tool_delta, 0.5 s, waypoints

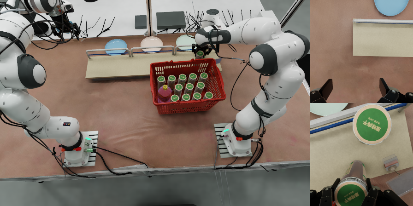R 307 983 862, 1 100 0, 97 -1 -25, 54. L -535 767 811, 0 100 -9, 100 0 8, 89. Camera 1165, -2 90 44, 100 2 0

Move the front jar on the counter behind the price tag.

R510544429501499527459
